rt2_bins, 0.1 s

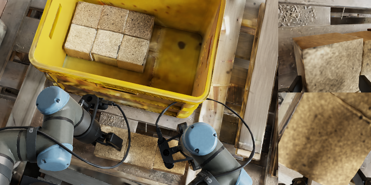R 292 -130 77, 5 1 -100, 84 53 4, 66. L 235 108 94, -13 -44 -89, 1 -90 44, 88. Camera 129 -19 1151, 27 7 -96, 25 -97 0

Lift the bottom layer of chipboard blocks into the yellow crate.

0 128 128 141 128 128 128 66 128 128 141 128 128 128 0
